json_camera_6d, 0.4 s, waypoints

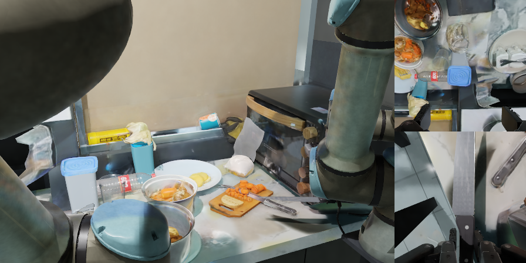R 393 192 1037, 0 93 37, 3 -37 93, 24. L -293 -156 780, -17 68 71, -94 11 -33, 87. Camera 645, 0 -94 -34
{"right": {"position": [0.393, 0.192, 1.037], "rotation": [-1.000, -0.012, 0.024, 0.027, -0.371, 0.928], "gripper": 0.024}, "left": {"position": [-0.293, -0.156, 0.780], "rotation": [0.302, 0.724, -0.621, -0.938, 0.108, -0.330], "gripper": 0.087}}

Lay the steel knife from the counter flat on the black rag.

{"right": {"position": [0.275, 0.181, 0.996], "rotation": [-1.000, -0.010, 0.022, 0.024, -0.368, 0.929], "gripper": 0.001}, "left": {"position": [-0.293, -0.156, 0.780], "rotation": [0.302, 0.724, -0.621, -0.938, 0.108, -0.330], "gripper": 0.087}}
